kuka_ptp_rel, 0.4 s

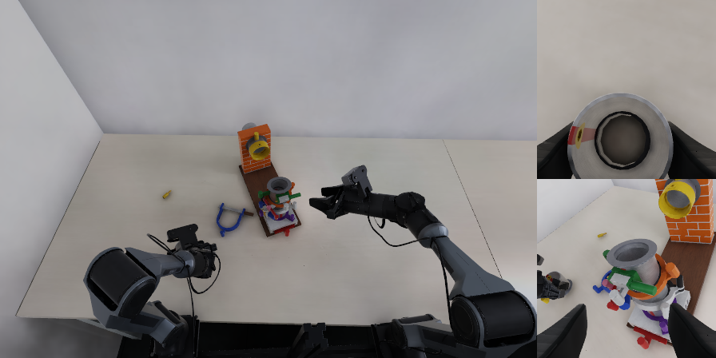R joints 2 78 -47 77 49 -77, 302 -83 244, 40 80 -44, 72 -57 -39, 60. L joints -39 87 -17 67 42 -116, 217 311 45, 41 46 -78, 46 -85 -26, 56. Camera -117 41 929, 57 2 -82, 3 -100 0

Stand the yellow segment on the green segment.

R: GRIP(60.3)
L: PTP_REL {A1 2.22, A2 -6.67, A3 -15.58, A4 -21.94, A5 8.05, A6 34.63}
L: GRIP(44.6)
